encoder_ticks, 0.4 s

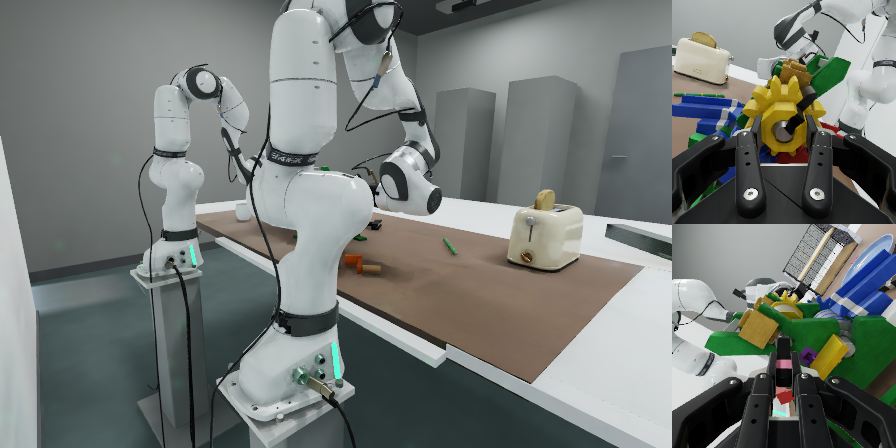R joints 13 -1 -2 -148 101 99 -90, 399 -69 191, 3 100 -1, 54 -2 -84, 15. L joints 7 1 -8 -146 -85 86 128, 407 169 191, -3 -100 0, -95 3 32, 43. Camera -346 -914 327, 62 75 -22, 77 -64 0
2195,2036,2024,362,3199,3170,1024,15,2130,2061,1961,392,1082,3032,3506,43

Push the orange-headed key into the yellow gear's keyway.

2191,2039,2025,360,3203,3162,1013,42,2133,2061,1958,392,1084,3032,3507,69
